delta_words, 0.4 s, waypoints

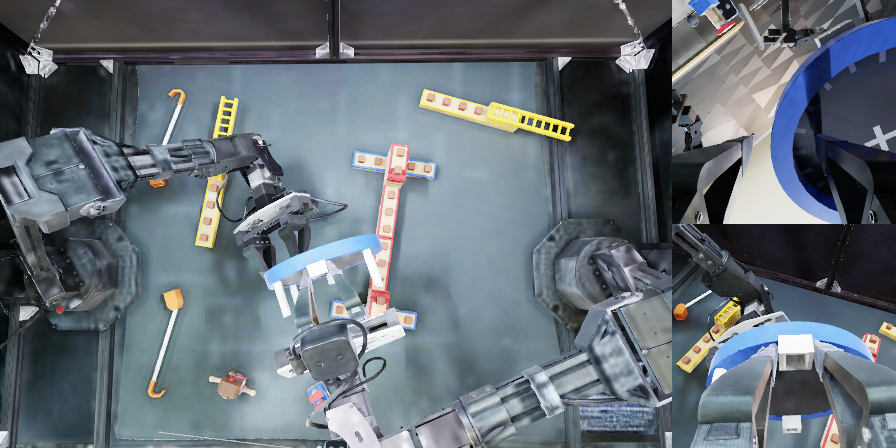R -26 558 1, -29 37 88, 94 -9 34, 23. L -83 692 -2, 32 -12 -94, 76 -56 33, 46. Camera 853, -1 99 11, 100 1 0

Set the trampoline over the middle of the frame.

R right 0 tipaway 0 close 23 L near 2 close 45
